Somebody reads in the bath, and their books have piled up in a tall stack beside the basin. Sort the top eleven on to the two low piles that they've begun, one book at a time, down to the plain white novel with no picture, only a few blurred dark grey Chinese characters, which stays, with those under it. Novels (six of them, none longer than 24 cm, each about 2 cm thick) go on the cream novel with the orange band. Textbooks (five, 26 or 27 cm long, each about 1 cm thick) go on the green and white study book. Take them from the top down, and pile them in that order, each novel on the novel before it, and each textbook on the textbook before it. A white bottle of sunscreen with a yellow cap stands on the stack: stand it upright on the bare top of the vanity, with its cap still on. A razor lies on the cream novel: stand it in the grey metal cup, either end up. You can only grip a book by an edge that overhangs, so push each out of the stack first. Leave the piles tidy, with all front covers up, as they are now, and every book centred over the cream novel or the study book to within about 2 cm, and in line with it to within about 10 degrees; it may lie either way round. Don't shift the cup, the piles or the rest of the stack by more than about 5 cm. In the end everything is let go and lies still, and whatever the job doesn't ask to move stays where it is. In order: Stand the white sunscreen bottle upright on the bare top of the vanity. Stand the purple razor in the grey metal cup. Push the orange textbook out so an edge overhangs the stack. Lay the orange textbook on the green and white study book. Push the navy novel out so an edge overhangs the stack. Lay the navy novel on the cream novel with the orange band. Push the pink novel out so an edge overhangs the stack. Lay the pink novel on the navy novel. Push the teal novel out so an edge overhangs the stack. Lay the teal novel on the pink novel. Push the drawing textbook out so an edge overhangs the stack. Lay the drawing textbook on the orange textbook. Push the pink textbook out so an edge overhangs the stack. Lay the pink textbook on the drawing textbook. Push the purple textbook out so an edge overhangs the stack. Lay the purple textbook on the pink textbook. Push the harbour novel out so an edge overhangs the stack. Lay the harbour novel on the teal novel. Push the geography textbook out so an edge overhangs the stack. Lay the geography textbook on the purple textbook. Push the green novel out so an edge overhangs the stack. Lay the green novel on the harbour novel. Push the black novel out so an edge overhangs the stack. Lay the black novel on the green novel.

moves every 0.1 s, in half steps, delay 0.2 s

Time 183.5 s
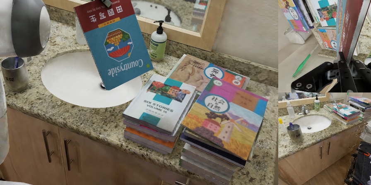C544 R486618470572568487454561565008e442571361

R528504526487492487492
R547508544481488478492
R559508559476484472492
R568512568471482468492
R570512574468480466492
R558508561473484472492
R558506561473482472492
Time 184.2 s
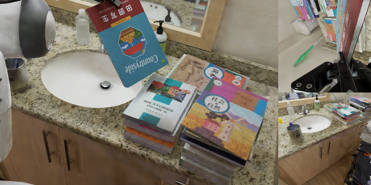C544 R496621479582555485459575552008e443578369

R561506563473482472492
R554500556476482474492
R562508559475482473492
R568514560473482472492
R563512557476482474492
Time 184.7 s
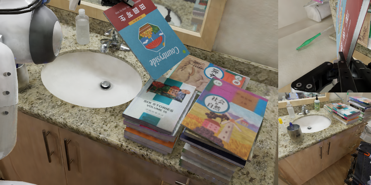C544 R507625487590541485467587537008e443588378

R568520556476482474492
R572526554475482473492
R576528552475482473492
R582536546476482474492
R584542540477484477492
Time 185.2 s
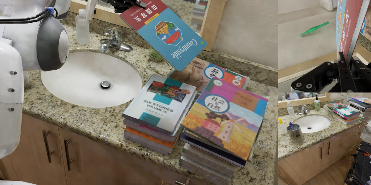C544 R518630495596525489477595522008e445597384

R587546535479484478492
R564530527484488484492
R561534517487490487492
R560540512488492489492
R568550507486490488492
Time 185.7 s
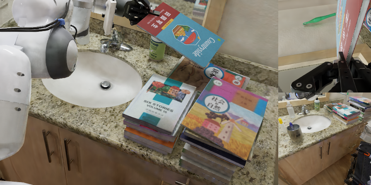C544 R531640500599514494486598512008e449605388

R556540507490492490492
R558548500491492492492
R558552493495494494492
R563562489496494492492
R551548489496494495492
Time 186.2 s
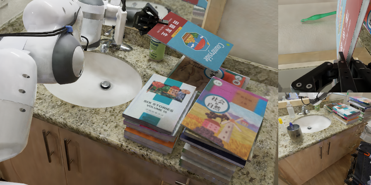C544 R541648500599510495490599506008e452610389

R555554487496494495492
R557558483496494495492
R564566481496494495492
R550552483496494495492
R550558483496494495492
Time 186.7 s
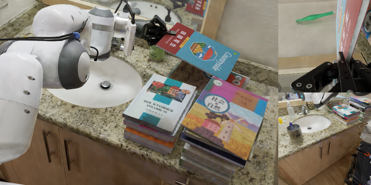C544 R550659497600508496492600505008e456614390

R549564485498494496492
R547566484498494496492
R541570486497496498492
R534566489
R525556495
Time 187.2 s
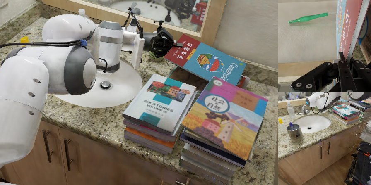C544 R557672494600507497493600503008e459620391

R522544500499494497492
R519526503501494496492
R519522503
R518518502
R518520502
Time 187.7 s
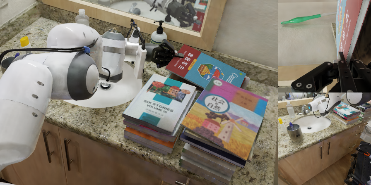C544 R559679493600507497493600503008e460624391

R518522502
R518524502
R518524502
R518520502
R518514502
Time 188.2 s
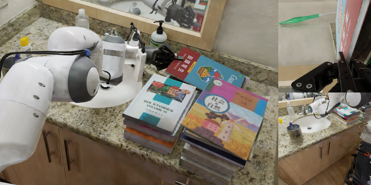C544 R559682493600507498493600503008e460626391

R518510502
R516508501
R516508501
R514508500
R510506500
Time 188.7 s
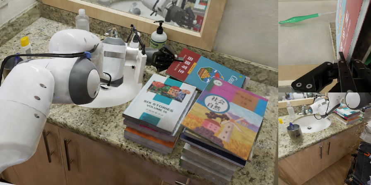C544 R560683493600506498494600503008e460628391

R504504501
hold
hold
hold
hold
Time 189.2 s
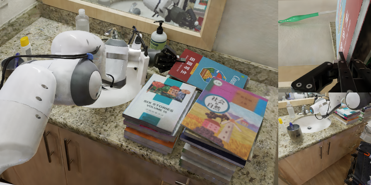C544 R561684494600505499495600503008e461628391

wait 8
R502488497497500505540
R506476499495500511540
R508468498493500517540
R511466495491502523540
R510476490492502536531
R505488486495502547521
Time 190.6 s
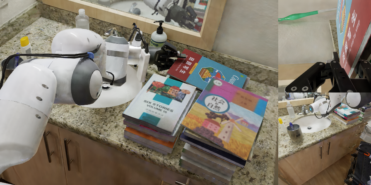C544 R562681495600509500491600502039e463626391

R501500484495500554511
R497504483494500559500
R484508482495500554500
R470508480493500549500
R445510482493498539500
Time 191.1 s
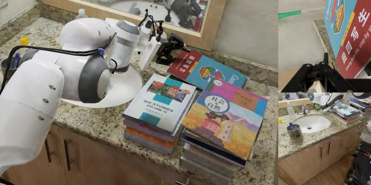C544 R563679496592538500462592502060e467618388

R425510483494498530500
R416474477495500533500
R416438470497502537500
R456412434504514537500
R493404396511526534500
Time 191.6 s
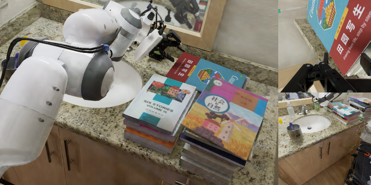C544 R553677498583556502444583504060e469609384

R519426375511532529500
R530450370512532525500
R523472378511532522500
R518482384513532521500
R514482391514532519500
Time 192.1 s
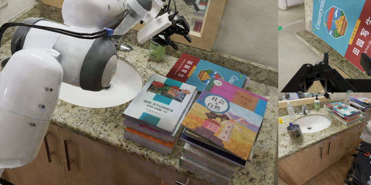C544 R558660485573569497434571522060e472594376

R513480395514530519500
R518478396516530518500
R521478394516530518500
R523478395518530520500
R528484395518530520500
